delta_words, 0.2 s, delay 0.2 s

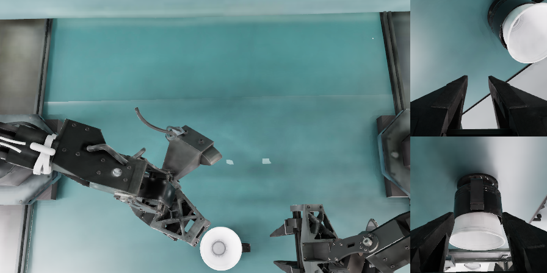R 122 697 -31, -50 86 -1, 3 1 -100, 41. L -65 643 23, 19 96 -18, 80 -26 -54, 17. Camera 811, -2 97 26, 100 2 0

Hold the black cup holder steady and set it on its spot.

done
